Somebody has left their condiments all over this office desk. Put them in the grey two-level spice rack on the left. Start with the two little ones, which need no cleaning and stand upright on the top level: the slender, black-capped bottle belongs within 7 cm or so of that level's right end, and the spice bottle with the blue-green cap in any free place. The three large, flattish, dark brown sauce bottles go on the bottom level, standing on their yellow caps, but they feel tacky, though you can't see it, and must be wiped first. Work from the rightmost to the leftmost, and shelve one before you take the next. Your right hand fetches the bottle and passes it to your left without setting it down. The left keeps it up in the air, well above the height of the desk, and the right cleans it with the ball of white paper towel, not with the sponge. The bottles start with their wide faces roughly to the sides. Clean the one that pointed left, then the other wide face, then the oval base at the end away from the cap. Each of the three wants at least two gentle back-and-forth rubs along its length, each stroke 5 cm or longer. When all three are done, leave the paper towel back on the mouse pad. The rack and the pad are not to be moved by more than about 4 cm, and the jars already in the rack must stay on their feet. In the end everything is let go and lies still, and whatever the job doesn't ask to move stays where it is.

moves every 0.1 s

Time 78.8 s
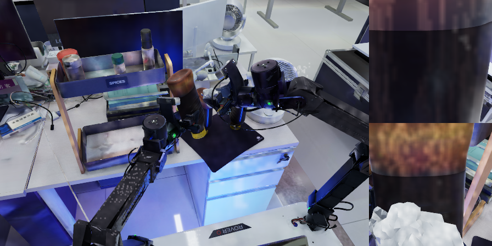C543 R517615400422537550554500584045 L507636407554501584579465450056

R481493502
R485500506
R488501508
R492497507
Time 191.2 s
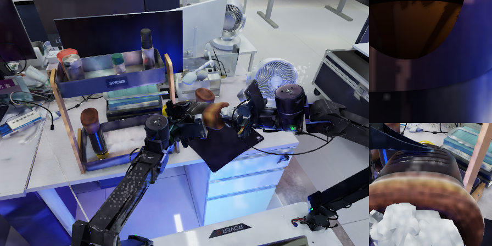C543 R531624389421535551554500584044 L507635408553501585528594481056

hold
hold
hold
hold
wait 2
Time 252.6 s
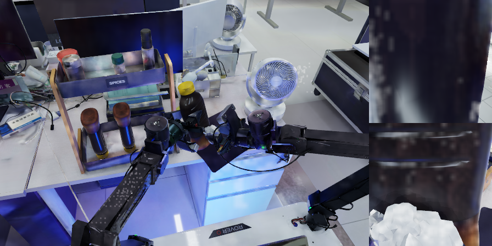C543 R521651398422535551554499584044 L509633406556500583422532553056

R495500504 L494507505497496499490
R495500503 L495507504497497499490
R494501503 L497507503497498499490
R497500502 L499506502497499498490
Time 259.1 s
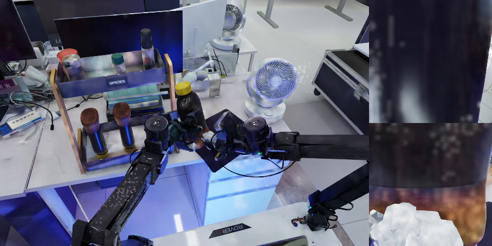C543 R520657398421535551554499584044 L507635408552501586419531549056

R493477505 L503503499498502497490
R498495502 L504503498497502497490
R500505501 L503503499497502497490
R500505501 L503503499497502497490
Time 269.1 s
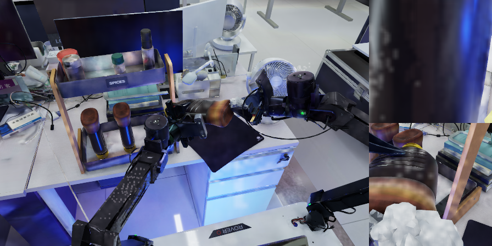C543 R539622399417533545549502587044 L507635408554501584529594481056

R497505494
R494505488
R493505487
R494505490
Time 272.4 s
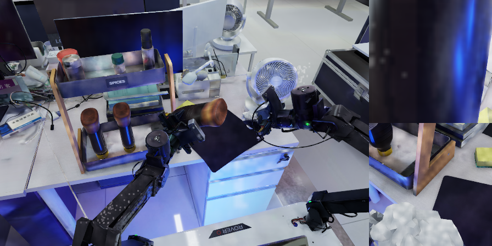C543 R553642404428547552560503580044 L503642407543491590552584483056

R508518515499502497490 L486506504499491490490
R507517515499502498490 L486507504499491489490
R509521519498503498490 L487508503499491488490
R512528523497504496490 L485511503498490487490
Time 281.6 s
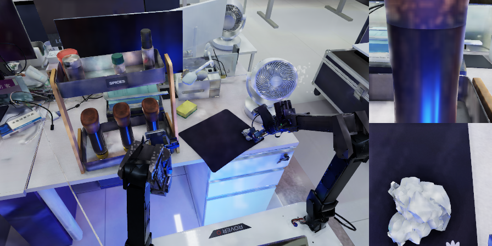C543 R581702450462574555582500557087 L471686428472498596596499528087

R508474474 L510487461495499501500
R505478479 L508488467495499501500
R502489486 L503495479495499502500
R501495491 L501501485494499502500
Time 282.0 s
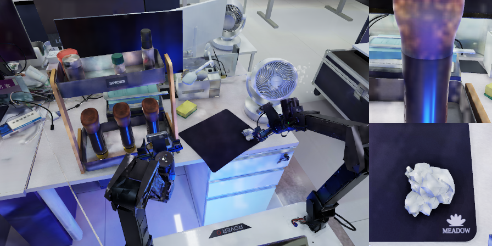C543 R583694444462575554582500558087 L474678418471498596596498529087

R500494493 L501503488494500502500
R500495495 L501504491495500503500
R500497498 L500506492495500503500
R499498499 L500505493495500503500
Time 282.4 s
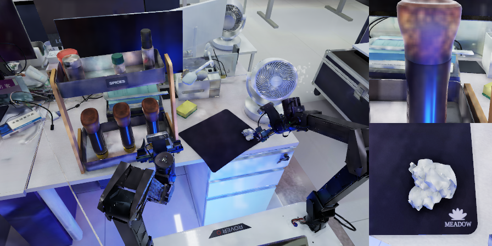C543 R583693442462575554582500558087 L474675415472498596596498528087

R499498499 L500504494495499502500
R499499500 L501505494495499502500
R499499500 L500505494495500502500
R498498500 L500506495495500502500
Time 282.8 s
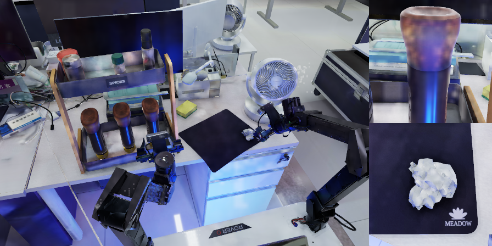C543 R583693442462575553582500558087 L475672413471498596596498529087

R498498500 L500509497495500503500
L500511498495500503500
L499511499496500502500
L499511499496500502500
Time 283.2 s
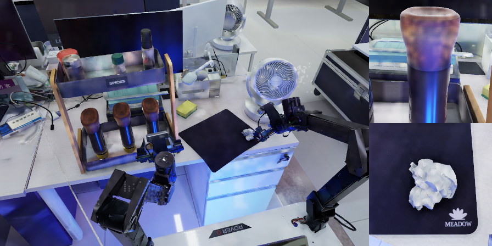C543 R583693442462575553581500558087 L475672413472499596596499528087

L500510499496500502500
L500509499496500502500
L499509499496500502500
L499509499496500502500
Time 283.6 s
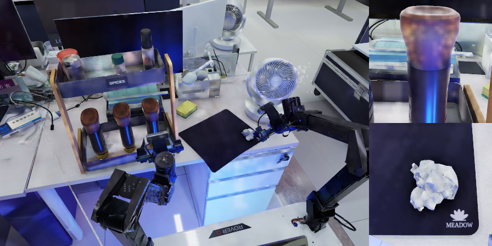C543 R583693442461575553581501558087 L475673413472499596596499528087

L500509499496500502500
L500509499496500502500
L499509499496500502500
L499509499496500502500
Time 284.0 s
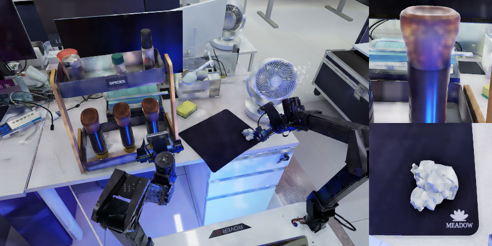C543 R583693442461575553581500558087 L475673413472499596596499528087

L500509499496500502500
L500509499496500502500
L499509499496500502500
L499509499496500502500
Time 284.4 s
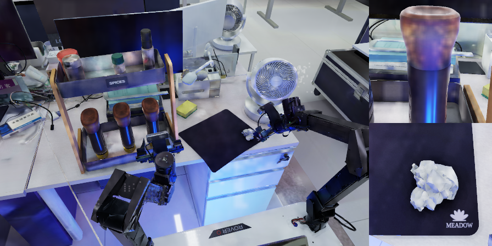C543 R583693442461575553581500558087 L475673413472499596596499528087

L500510499496500502500
L500509499496500502500
L499509499496500502500
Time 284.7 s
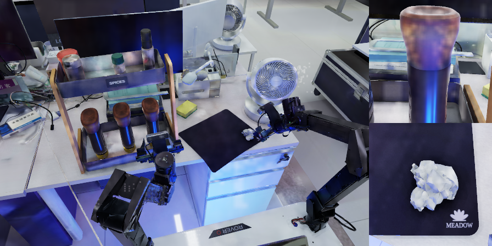C543 R583693442461575553581500558087 L475673413472499596596499528087

L499509499496500502500
L500509499496500502500
L500509499496500502500
L499509499496500502500
L499509499496500502500
L500509499496500502500
L500509499496500502500
L499509499496500502500
L499509499496500502500
L500509499496500502500
L500509499496500502500
L499509499496500502500
L499509499496500502500
L500510499496500502500
L500509499496500502500
L499509499496500502500
done
